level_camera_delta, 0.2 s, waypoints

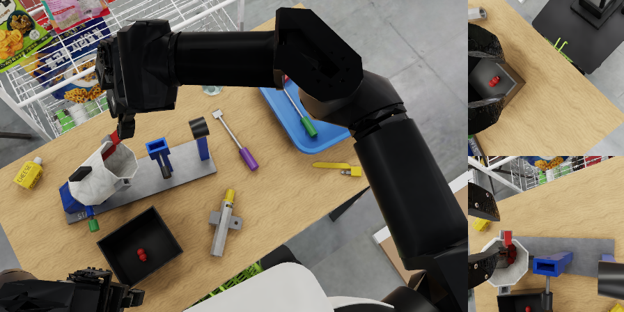R -240 851 376, -30 95 -10, 37 2 -93, 43. L -226 960 52, 3 99 14, -98 0 21, 44. Camera 1077, 0 94 34, 100 0 0

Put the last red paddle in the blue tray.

R494524495501499500501 L500500500500500500501
